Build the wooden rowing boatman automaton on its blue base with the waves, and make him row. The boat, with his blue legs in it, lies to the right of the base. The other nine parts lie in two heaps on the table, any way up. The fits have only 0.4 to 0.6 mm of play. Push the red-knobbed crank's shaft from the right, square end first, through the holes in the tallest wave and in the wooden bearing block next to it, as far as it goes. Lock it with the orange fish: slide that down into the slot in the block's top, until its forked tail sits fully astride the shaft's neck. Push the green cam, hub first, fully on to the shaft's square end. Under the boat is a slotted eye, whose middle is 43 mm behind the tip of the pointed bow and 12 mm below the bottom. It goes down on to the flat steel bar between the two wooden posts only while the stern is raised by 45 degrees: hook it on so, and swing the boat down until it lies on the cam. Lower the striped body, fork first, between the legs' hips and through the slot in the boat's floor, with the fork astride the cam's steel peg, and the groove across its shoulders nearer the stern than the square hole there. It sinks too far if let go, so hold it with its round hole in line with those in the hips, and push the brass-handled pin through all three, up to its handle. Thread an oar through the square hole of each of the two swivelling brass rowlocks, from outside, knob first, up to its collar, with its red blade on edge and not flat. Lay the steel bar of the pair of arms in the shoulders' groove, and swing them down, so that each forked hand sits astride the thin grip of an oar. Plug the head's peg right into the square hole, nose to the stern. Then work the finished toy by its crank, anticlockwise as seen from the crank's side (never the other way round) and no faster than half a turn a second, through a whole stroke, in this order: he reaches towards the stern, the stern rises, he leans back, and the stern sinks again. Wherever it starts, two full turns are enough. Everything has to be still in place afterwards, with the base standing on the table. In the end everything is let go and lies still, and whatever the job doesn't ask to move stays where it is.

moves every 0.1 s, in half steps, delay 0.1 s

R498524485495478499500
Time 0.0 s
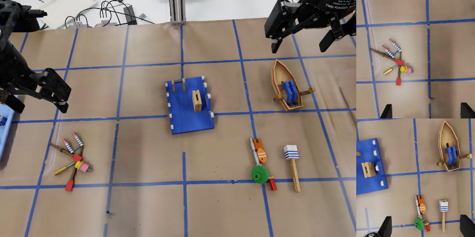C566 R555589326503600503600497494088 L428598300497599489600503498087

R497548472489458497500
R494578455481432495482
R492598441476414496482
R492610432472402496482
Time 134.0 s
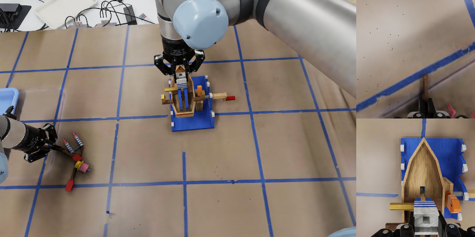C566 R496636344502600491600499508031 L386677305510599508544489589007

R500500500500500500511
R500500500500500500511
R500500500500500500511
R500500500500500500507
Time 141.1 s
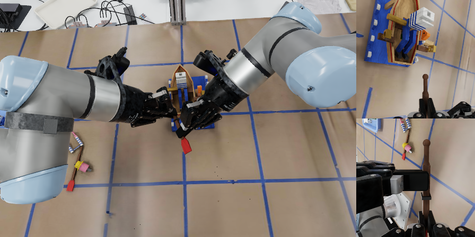C566 R495621295433564461561577521008 L492620309561576521573435523007

L501498502500502500511
L501498502500500500511
L501498502500500500511
hold
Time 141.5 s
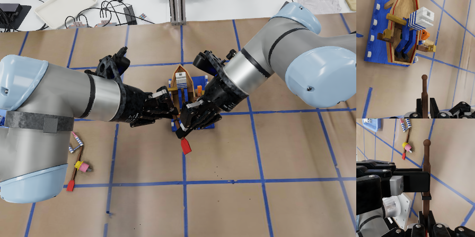C566 R495621294433563461561577521008 L492620309562576521573435522016

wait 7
L482480494
L467460488
L456446466507504515500
L452438445512506530500
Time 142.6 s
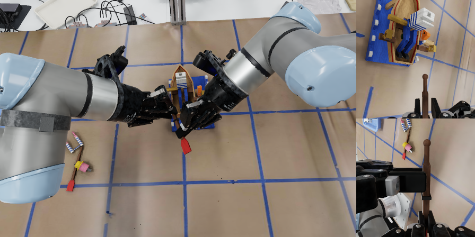C566 R495621295433563461560577521008 L491618308561576520573435523018

L463450420523508554500
L474464399534510571500
L484474386547508581500
L491482377558508584500
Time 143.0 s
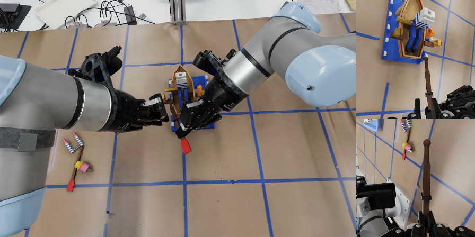C566 R495621295433563461560577521008 L486613300546585525585449516018

R486480511489510486492 L495484372571504578500
R471462522480518470492 L497484368580502573500
R451452535467532450492 L499482367590498563500
R436450546458542434492 L500480365596496554500
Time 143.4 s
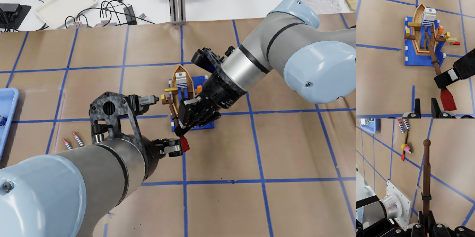C566 R493619296435565461565574516008 L486612284517586547598479503018

R426462552457552425492 L501478371597494540500
R421472555456560419492 L501480375594492527500
R418488557462566418492 L500484404570494516500
R416500558466572418492 L497488434547496509500
